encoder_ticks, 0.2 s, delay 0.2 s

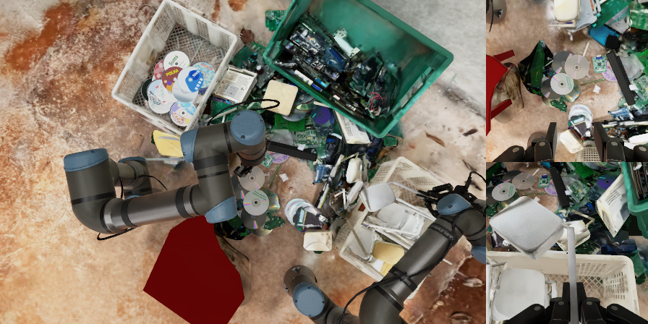R joints -106 -109 -73 -101 120 -108, 555 -545 313, -3 56 -83, 100 -3 -5, 10. L joints 40 -87 63 -66 -105 -129, 362 56 500, -17 -14 -98, 97 -22 -14, 44. Camera 324 57 1482, 3 3 -100, 46 -89 -1
839,803,1215,904,3416,819,10,2501,1061,2764,1292,859,586,44

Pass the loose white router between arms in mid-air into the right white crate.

703,713,1300,825,3444,650,0,2501,1061,2764,1292,859,586,44
